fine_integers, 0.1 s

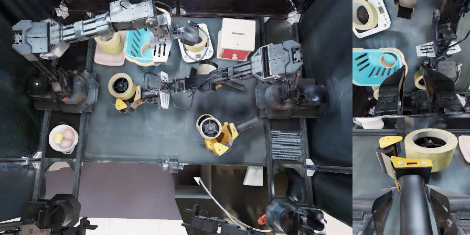R -22 128 85, -5 83 -55, 100 4 -2, 45. L 71 44 284, 2 -13 -99, -100 1 -3, 28. Camera -280 -4 959, 18 0 -98, 3 -100 0
-2249,12847,8479,-15837,-16414,-8376,4465,7115,4436,28396,21482,-21772,1722,2813

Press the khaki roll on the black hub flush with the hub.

-2215,12959,5737,-15910,-16043,-8358,3448,5199,7312,27623,22396,-20781,2459,3566
